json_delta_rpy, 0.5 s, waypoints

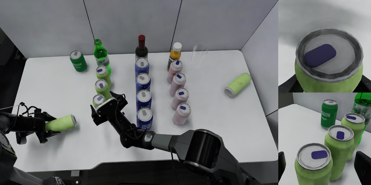R 331 155 156, 77 56 -30, 60 -80 5, 87. L 259 372 61, 20 -44 -88, 94 35 4, 57. Camera -3 11 870, 46 -1 -89, -2 -100 0

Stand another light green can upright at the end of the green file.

{"right": {"position": {"x": -20.7, "y": -41.3, "z": 30.0}, "rotation": {"roll": -13.8, "pitch": 1.8, "yaw": 10.7}, "grip": 0.89}, "left": {"position": {"x": 5.6, "y": -28.0, "z": 22.6}, "rotation": {"roll": 11.2, "pitch": -11.0, "yaw": -10.1}, "grip": 0.43}}
